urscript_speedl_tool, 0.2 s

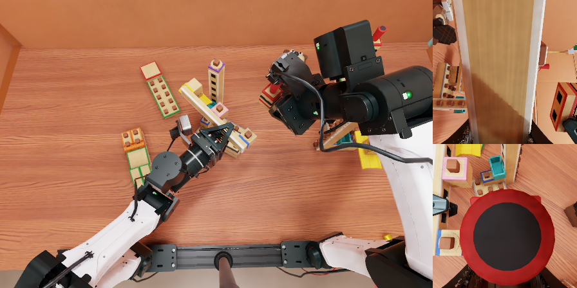R 134 466 251, -36 85 38, 72 0 69, 30. L 28 558 237, 73 1 68, 0 -100 1, 31. Camera 796, 0 94 34, 100 0 0

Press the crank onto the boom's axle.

speedl(in_tool([0.005, -0.031, 0.006, 0.02, -0.04, 0.02]), a=5) # right
rq_move(255) # right
speedl(in_tool([0.000, 0.000, 0.000, 0.00, 0.00, 0.00]), a=5) # left
rq_move(255) # left
